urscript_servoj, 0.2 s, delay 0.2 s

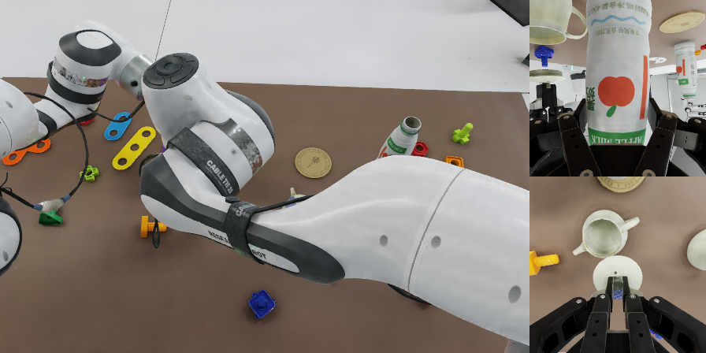R joints 35 32 16 -80 -10 110 50, 476 118 140, 1 -1 -100, 6 -100 1, 13. L joints -1 49 -11 -66 -52 79 -55, 620 128 168, -47 -80 -36, 84 -53 9, 65. Camera 167 0 762, 51 2 -86, 4 -100 0
servoj([0.6038, 0.5514, 0.2778, -1.3956, -0.1673, 1.9254, 0.8725]) # right
rq_move(216) # right
servoj([-0.0189, 0.8480, -0.1886, -1.1465, -0.9133, 1.3803, -0.9536]) # left
rq_move(65) # left

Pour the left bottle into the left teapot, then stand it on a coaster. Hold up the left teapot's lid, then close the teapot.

servoj([0.6344, 0.7553, 0.2587, -1.1105, -0.1899, 1.8430, 0.8423]) # right
rq_move(254) # right
servoj([-0.0326, 1.0168, -0.2080, -0.9578, -0.9276, 1.3363, -1.0845]) # left
rq_move(180) # left
